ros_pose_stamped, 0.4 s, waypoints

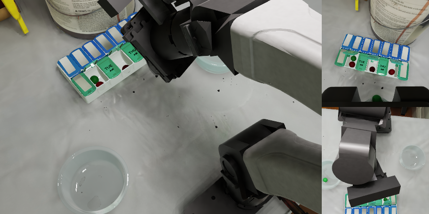R 223 -15 72, 62 9 -78, 21 -98 5, 14. Camera -21 186 558, 34 -29 -89, -64 -76 0
pose: {position: {x: 0.2233, y: -0.0151, z: 0.0718}, orientation: {x: -0.937, y: -0.110, z: -0.332, w: 0.010}}
gripper: {position: 0.0140}

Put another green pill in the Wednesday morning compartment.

pose: {position: {x: 0.2812, y: 0.0095, z: 0.0686}, orientation: {x: -0.886, y: -0.001, z: -0.464, w: 0.002}}
gripper: {position: 0.0000}
